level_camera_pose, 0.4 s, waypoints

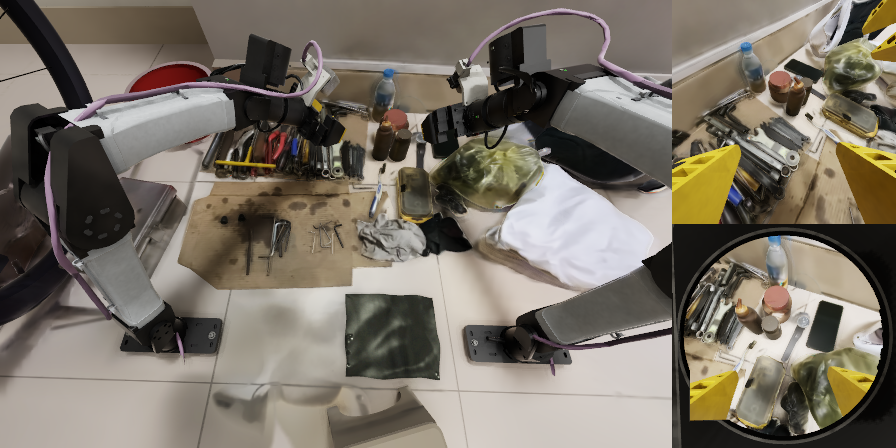R 246 418 459, -22 77 60, 94 1 33, 94. L -23 421 488, 69 58 44, 56 -5 -83, 94. Camera 613, -1 89 46, 100 1 0
R561605365478577560594501533094 L494605372569558544556495417094

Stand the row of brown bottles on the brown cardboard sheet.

R559611368477575562594501534094 L508614378577551539545499411094
